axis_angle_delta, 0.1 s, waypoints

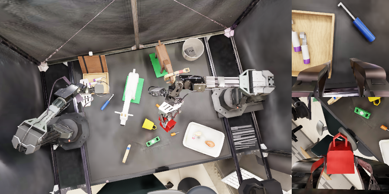R -69 -53 307, -67 31 -68, 32 -70 -64, 50. L 174 320 68, -3 -10 -99, -100 6 2, 34. Camera -89 61 1346, 15 -4 -99, -19 -98 1

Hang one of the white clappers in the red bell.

right position: 0.0 0.0 0.0; rotation: 0.67 0.27 0.69 0.2; gripper: 4.0
left position: 4.1 0.2 0.0; rotation: 0.37 -0.76 0.53 1.1; gripper: 3.6
